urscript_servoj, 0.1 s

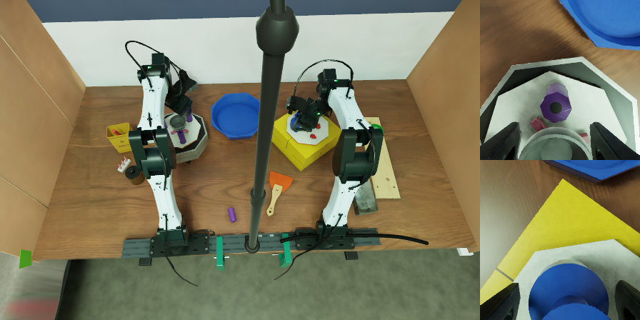R joints 0 111 96 -65 -27 -68, 410 -190 157, 15 41 -90, 94 -35 -1, 62. L joints 2 121 121 -75 14 41, 465 236 190, 25 -20 -95, -63 -77 -1, 48. Camera -189 46 992, 47 -1 -88, -4 -100 0
servoj([-0.0050, 1.9372, 1.6841, -1.1369, -0.4636, -1.1935]) # right
rq_move(95) # right
servoj([0.0345, 2.1117, 2.1149, -1.3058, 0.2448, 0.7188]) # left
rq_move(133) # left

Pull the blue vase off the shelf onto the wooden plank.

servoj([-0.0052, 1.9484, 1.6837, -1.1373, -0.4643, -1.1939]) # right
rq_move(96) # right
rq_move(132) # left
